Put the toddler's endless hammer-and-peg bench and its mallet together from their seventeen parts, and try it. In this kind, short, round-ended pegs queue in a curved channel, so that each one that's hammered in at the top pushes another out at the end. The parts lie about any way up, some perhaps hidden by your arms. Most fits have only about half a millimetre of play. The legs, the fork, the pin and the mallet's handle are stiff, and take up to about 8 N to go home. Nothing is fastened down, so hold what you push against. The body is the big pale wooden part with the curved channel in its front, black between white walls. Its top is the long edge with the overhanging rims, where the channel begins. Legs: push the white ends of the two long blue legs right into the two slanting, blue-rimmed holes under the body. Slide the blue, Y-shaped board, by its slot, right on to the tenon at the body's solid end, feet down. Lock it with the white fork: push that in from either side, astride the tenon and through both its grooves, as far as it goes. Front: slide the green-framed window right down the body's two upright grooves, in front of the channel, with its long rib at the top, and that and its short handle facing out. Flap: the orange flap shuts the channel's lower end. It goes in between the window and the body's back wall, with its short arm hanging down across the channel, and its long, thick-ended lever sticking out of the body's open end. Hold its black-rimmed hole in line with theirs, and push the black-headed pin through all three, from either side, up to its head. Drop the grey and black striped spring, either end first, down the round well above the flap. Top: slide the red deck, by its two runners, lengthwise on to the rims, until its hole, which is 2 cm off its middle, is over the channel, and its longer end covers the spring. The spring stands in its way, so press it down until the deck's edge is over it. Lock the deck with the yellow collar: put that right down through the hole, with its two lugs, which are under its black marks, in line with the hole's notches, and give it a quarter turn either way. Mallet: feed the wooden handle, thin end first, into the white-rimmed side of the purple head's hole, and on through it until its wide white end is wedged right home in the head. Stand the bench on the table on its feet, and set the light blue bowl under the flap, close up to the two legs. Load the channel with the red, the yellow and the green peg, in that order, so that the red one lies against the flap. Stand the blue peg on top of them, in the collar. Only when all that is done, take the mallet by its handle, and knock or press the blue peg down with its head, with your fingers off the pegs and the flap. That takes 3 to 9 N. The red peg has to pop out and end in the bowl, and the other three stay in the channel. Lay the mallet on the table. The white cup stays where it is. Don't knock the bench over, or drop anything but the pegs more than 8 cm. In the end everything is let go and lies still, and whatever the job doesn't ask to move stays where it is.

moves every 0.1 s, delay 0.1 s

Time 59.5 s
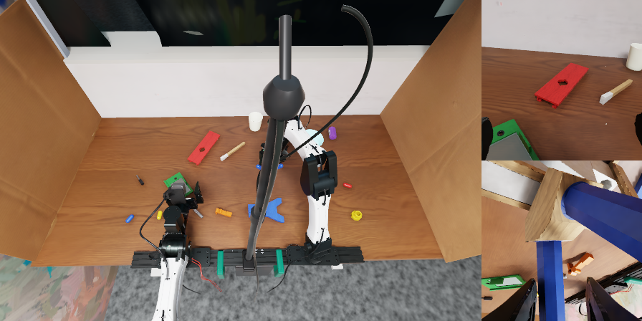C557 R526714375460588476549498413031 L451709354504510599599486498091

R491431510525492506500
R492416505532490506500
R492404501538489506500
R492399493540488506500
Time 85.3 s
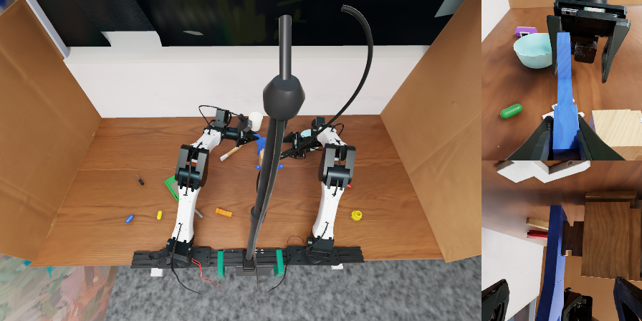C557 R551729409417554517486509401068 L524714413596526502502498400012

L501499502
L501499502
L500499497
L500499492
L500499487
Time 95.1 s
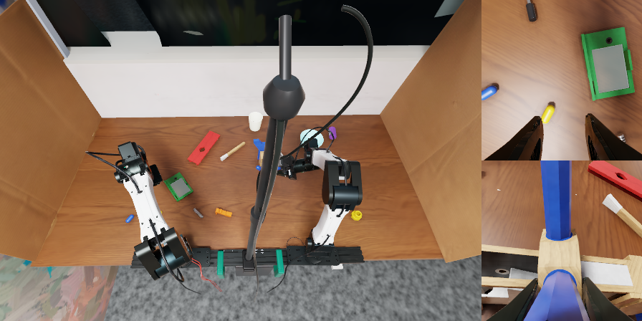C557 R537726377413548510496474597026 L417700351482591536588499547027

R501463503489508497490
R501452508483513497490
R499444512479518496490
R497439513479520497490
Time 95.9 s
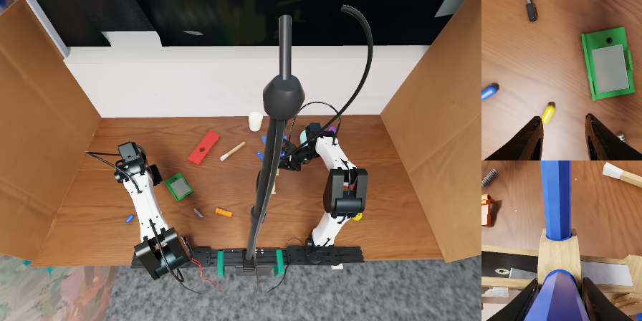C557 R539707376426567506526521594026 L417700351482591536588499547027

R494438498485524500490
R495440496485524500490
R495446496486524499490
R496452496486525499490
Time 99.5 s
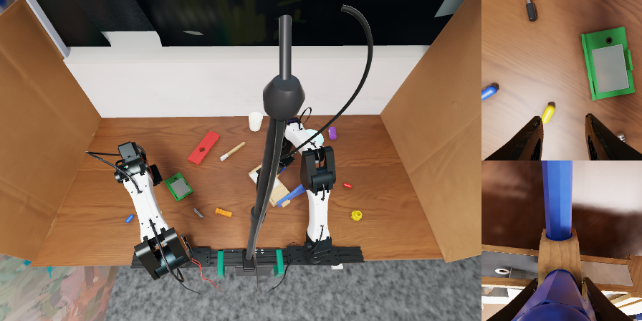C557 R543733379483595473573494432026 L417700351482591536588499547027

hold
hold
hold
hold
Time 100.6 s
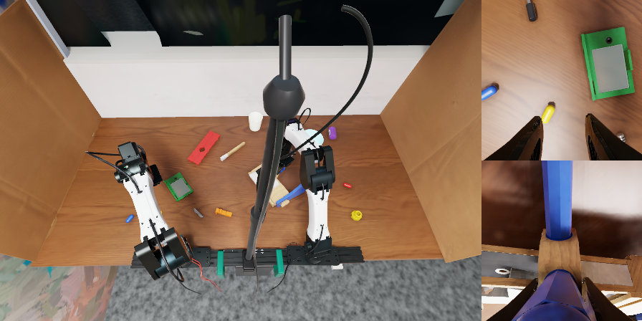C557 R543735380483595474572494431026 L417700351482591536588499547027

R503508497
R503506497
R503505497
R503505497
R503505497
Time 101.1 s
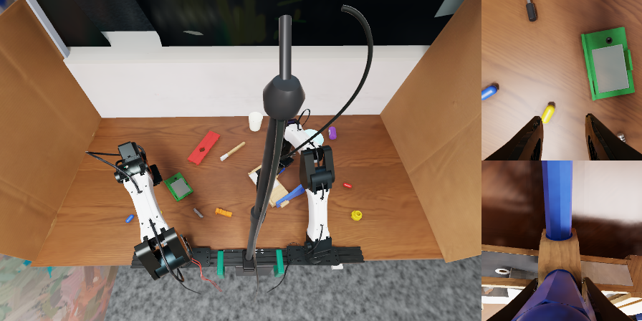C557 R543736379483595473572493431026 L417700351482591536588499547027

R503503498
R502502499
hold
hold
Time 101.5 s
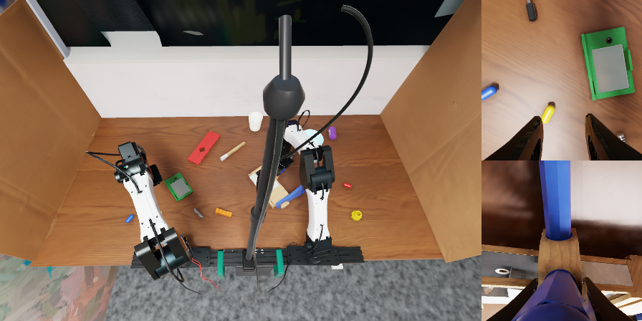C557 R543737379483595472572493431026 L417700351482591536588499547027

R500500500500500500516
R500500499500500500516
R500500500500499500512
hold
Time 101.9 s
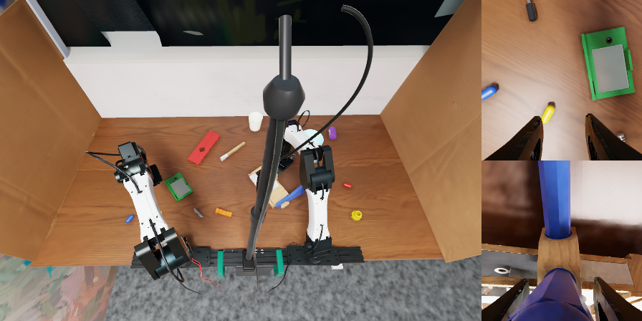C557 R543737378483594471572492431041 L417700351482591536588499547027

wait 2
R502488503
R504477504501497500500
R501466510507490500500
R499462515512483501500
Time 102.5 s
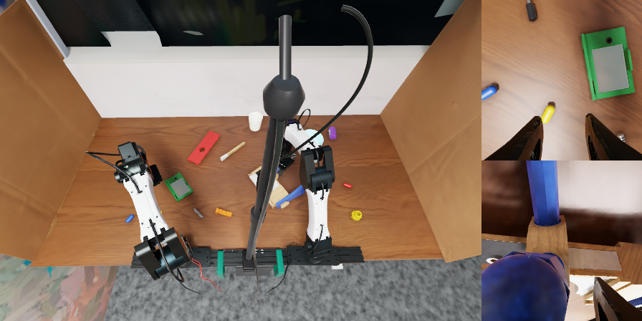C557 R543732377483594469573491432041 L417700351482591536588499547027

R497460515516475500500
R496456516520469499500
R491452514524464498500
R489448513525461498500
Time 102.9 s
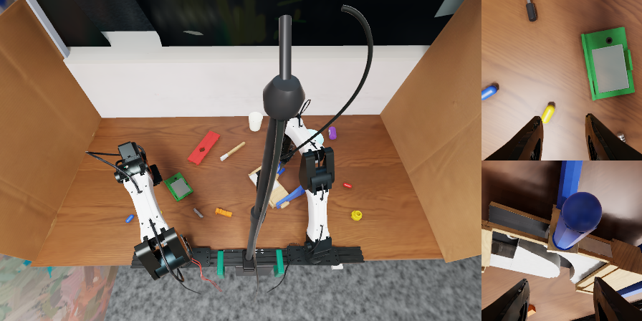C557 R542723381489597479587500451041 L417700351482591536588499547027

R490446511525461497500
R491447510525461496500
R491450510524461495529
R491451510524460494529
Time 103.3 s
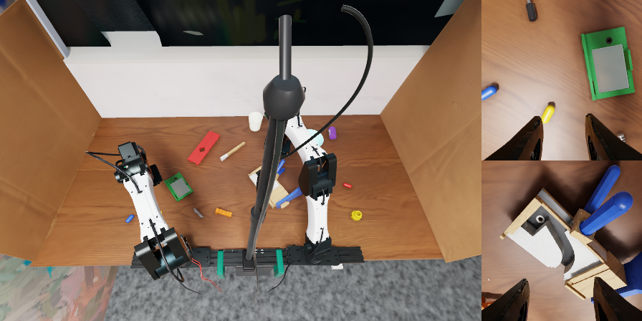C557 R537709384494600498599506488056 L417700351482591536588499547027

R492458515523459494514
R494464519523458494500
R501486536521462495500
R508505547518466496500
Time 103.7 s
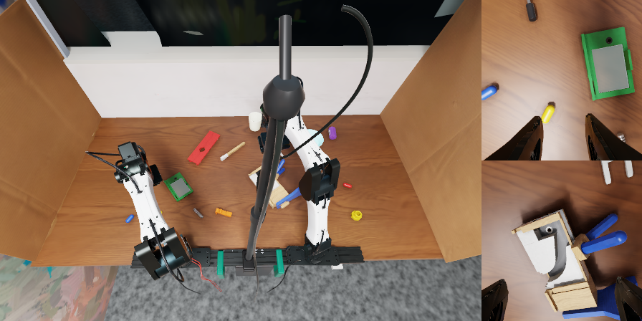C557 R534701390493598517596502527069 L417700351482591536588499547027

R519530547510477497500
R530553543501486497500
R535570537496491498500
R534575533495491500500
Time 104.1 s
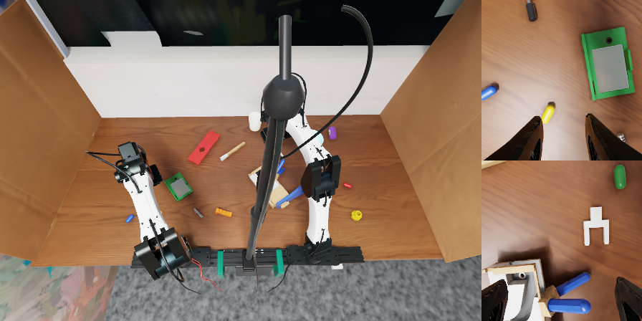C557 R541712407491596527591497542069 L417700351482591536588499547027

R532568525496493501500
R530562520497495501500
R519555512497497500500
R510550508497499500500
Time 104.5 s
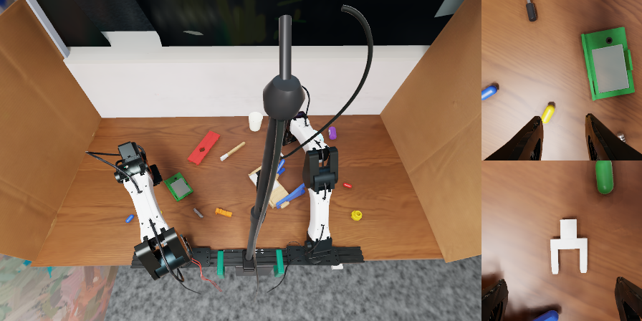C557 R551731415489596525590498544069 L417700351482591536588499547027

R503534503497499500500
R501521499
R501511499
R501508500
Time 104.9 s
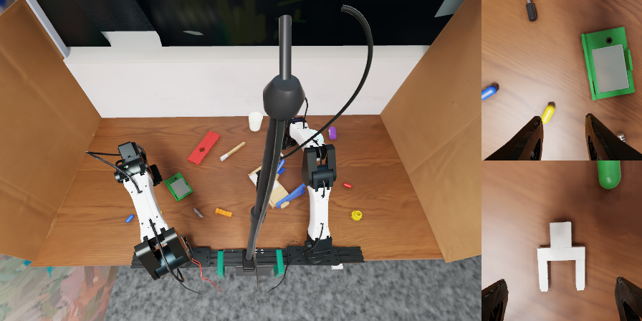C557 R551738416490597524590499544069 L417700351482591536588499547027

R501508500
R501508500
R501508500
R502507499
R502504500
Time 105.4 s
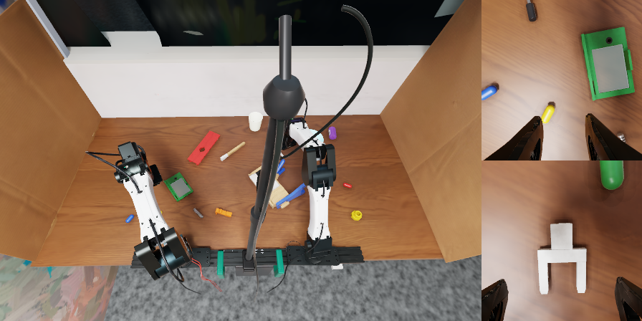C557 R551740416489597523589499545069 L417700351482591536588499547027

hold
hold
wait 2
R497508503
R494516505501499501500
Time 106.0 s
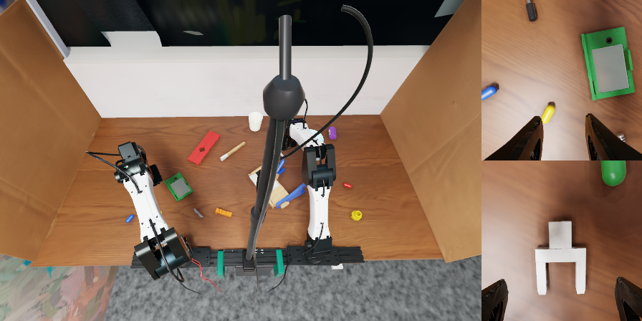C557 R552740416489597523589499545069 L417700351482591536588499547027

R494522504
R495525500
R495523499
R495520500
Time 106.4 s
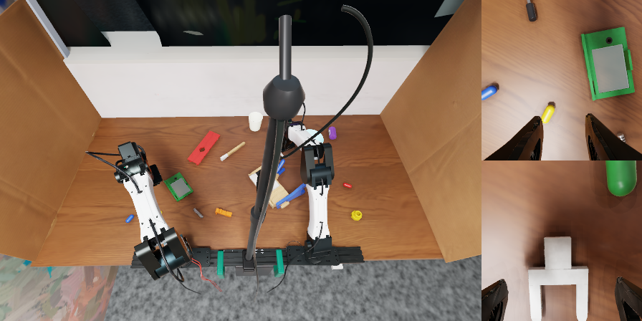C557 R551748418488596524589500545069 L417700351482591536588499547027

R495512499
R496506498
R496502498
R496501498
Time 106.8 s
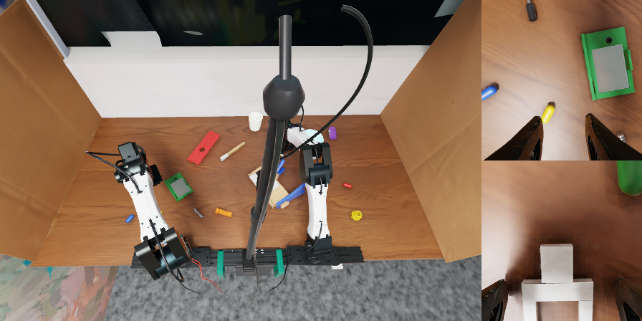C557 R551751419488596524589500545069 L417700351482591536588499547027

R497501498
R498501498
R499501498
R499501498
R499501498
R499501498
R499501498500500500462
R499501498500500500462
R502501499500501499482
R502501498499501498488
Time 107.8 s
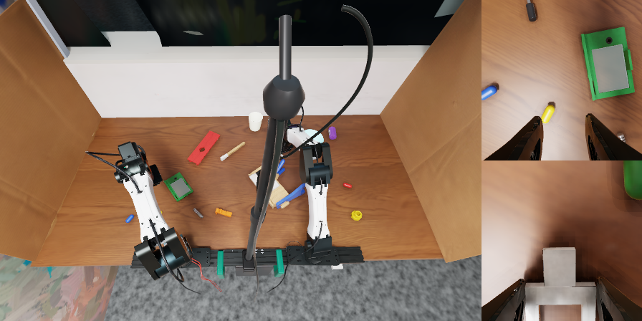C557 R550751419486596524589501546045 L417700351482591536588499547027

R502501498499501498488
R502501499499501498488
R502501499
R502500499
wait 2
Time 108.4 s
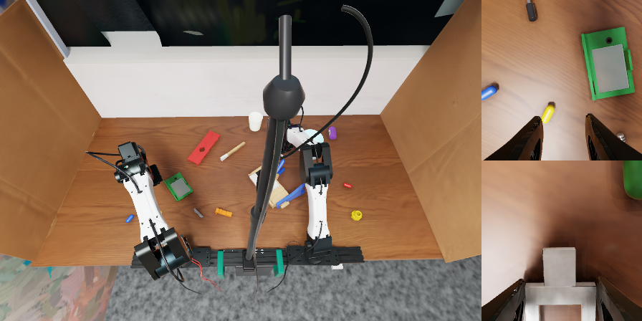C557 R550751419487596524589501545045 L417700351482591536588499547027

R502500501
hold
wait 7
R500485500501499500490 L512494513505492489511
R499471500501498500490 L523488526510484478511
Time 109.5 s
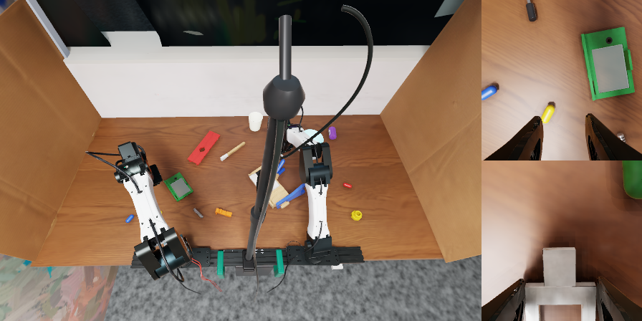C557 R550751418488596523589500545045 L418700351482591536588498548032

R482456506507490503490 L536477539513479469506
R464442517516482506490 L544471544514478464500
R442427523526473509490 L550466544512479461500
R427414525532468512490 L554464542509480459500
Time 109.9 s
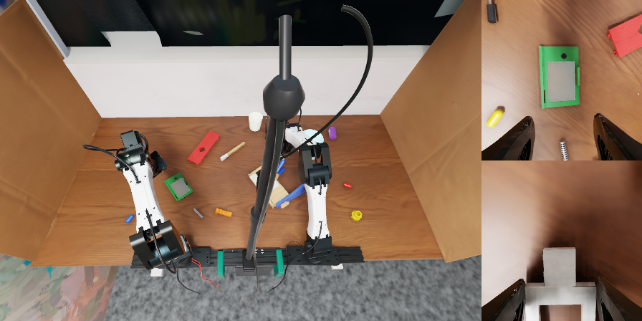C557 R545747416487597522584499554045 L428692365501588548572466561038

R422409518533467514490 L557463538505482457500
R423416506530466513490 L558463535502483457500
R427425495528467512490 L559463530498485457500
R429429489528467511490 L560463527495487458500
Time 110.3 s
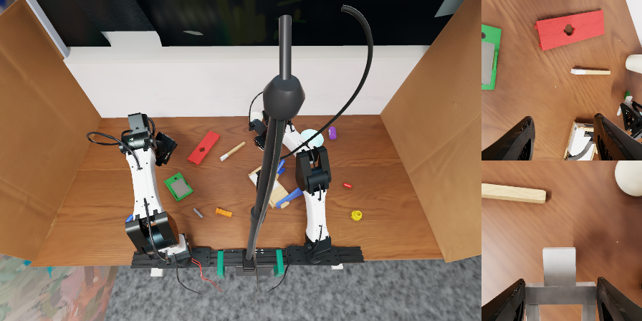C557 R521726421467584544564486576045 L444680378526579555543440567038

R431426482528467511490 L557465521493490462500
R432422478529467511490 L553468516491493465500
R435419472529467511490 L543474511493497474500
R437419467530468511490 L534478509496500482500
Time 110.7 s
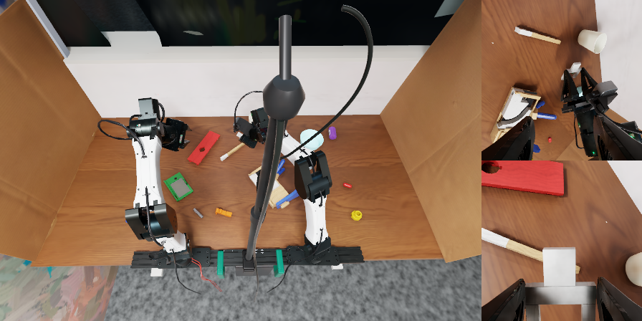C557 R500711416447568550541469586045 L459669385547570554517433572038

R441419461530469511490 L522487504497501489500
R445420456530470511490 L513493501498501493500
R453424455528472511490 L507498499498501496500
R459428455526474510490 L506499500499501497500
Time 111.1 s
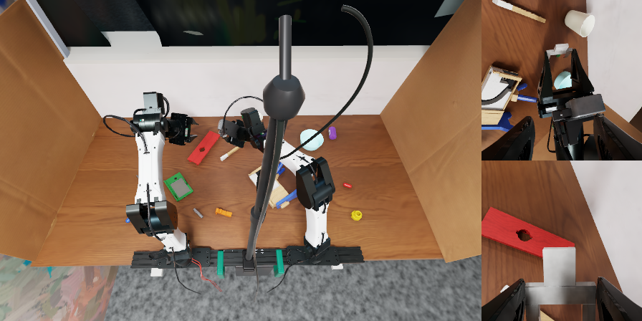C557 R482694406428549549521448583045 L464666387552567553512433573038

R469437459521479509490 L505499500
R474443463518483509490 L505499500
R485454473513488508490 L504499500
R493463482509491507490 L502499500
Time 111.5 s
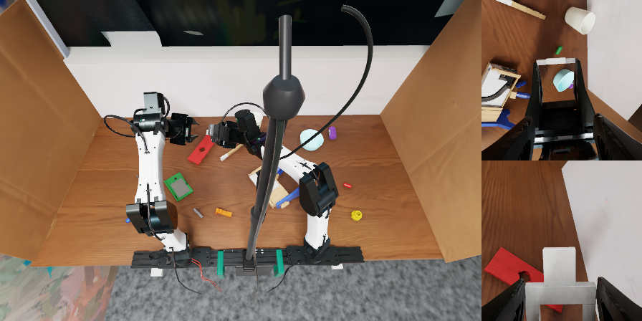C557 R473684397419538544512437577045 L465666387553567553511433573038

R498468488507493506490
R499469489507494506490
R499469490507495506490
R499469490506495505490
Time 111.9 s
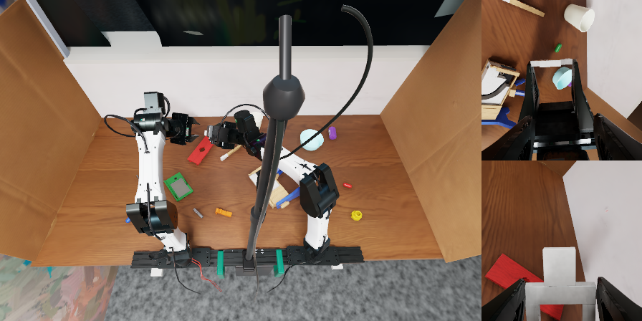C557 R472683396418537543512436576045 L465666387554566552511433573038

R500472491505496505490
R499480494504497503490
R499489498502498502490
R499497501
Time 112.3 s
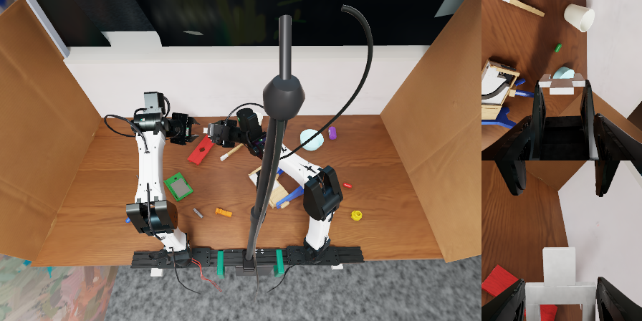C557 R472676393415532542511434574045 L465666387554566552511433573038

R500498502
R500499503
R500499503
R500499503
R500499503
R500499502
R499499502
